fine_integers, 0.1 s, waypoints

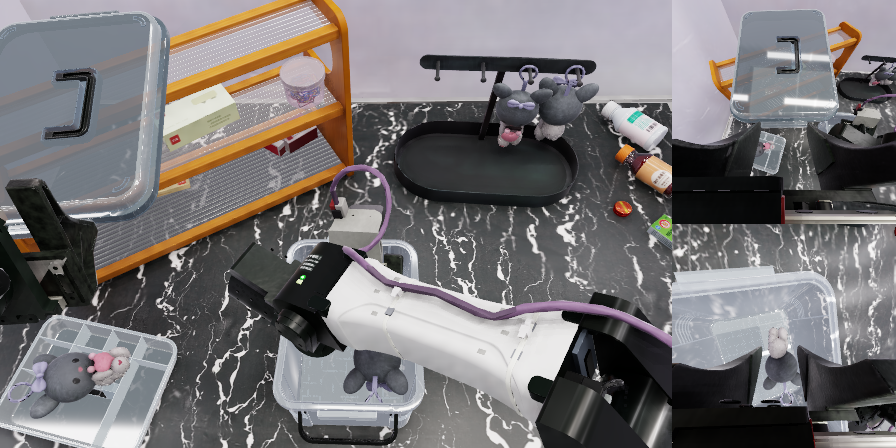R 294 -3 72, 63 -31 -71, -20 -95 24, 53. L 226 268 359, 95 9 -28, 9 -100 0, 69. Camera 4 0 705, 56 7 -83, 4 -100 -6
29435,-323,7217,26586,-1526,10016,5310,22638,26776,35876,-24711,-1102,-18436,6939

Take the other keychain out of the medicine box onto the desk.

29980,-386,5500,26803,-1689,10056,5190,22577,26779,35933,-24709,-1015,-18403,2895
